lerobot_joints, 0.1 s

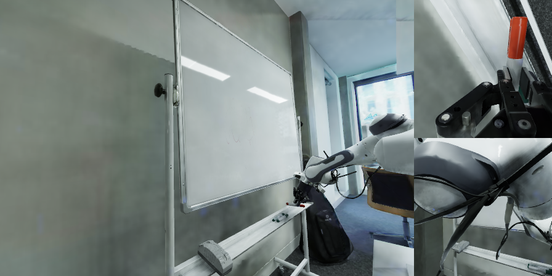R joints -93 72 53 -88 -53 149 -86, 532 -550 86, 46 -4 -89, -74 54 -40, 18. Camera 118 689 439, 70 -71 8, -71 -70 -3
{"j1.pos": -93.3, "j2.pos": 72.3, "j3.pos": 53.2, "j4.pos": -87.7, "j5.pos": -52.7, "j6.pos": 149.4, "j7.pos": -86.2, "grip.pos": 21}

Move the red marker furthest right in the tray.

{"j1.pos": -92.0, "j2.pos": 80.6, "j3.pos": 57.3, "j4.pos": -75.6, "j5.pos": -52.3, "j6.pos": 144.3, "j7.pos": -108.3, "grip.pos": 0}
